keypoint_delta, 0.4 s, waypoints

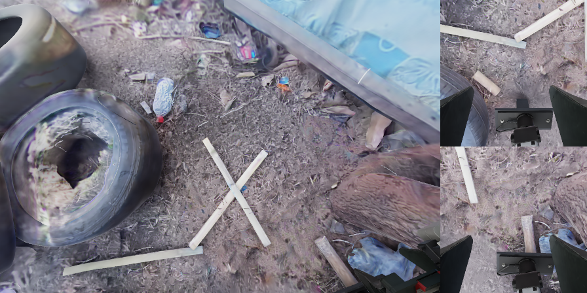R 265 322 -139, -16 89 42, 93 -1 37, 87. L -158 313 -284, -16 87 46, 94 -1 35, 87. Camera 719, -5 98 21, 100 5 0

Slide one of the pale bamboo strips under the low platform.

R487542481494493509492493513
